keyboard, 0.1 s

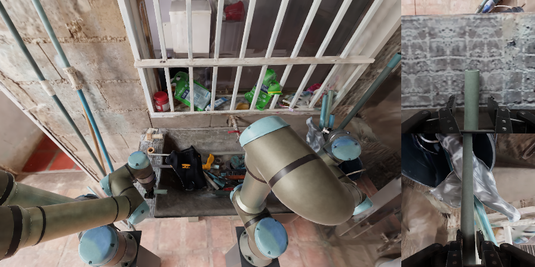R 651 637 548, 53 51 68, -80 3 60, 22. L -237 916 371, 1 100 0, 0 0 100, 50. Camera 1223, 1 77 64, 100 -1 0

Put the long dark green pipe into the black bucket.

R> a4 f15 w8 k1 l1 x22
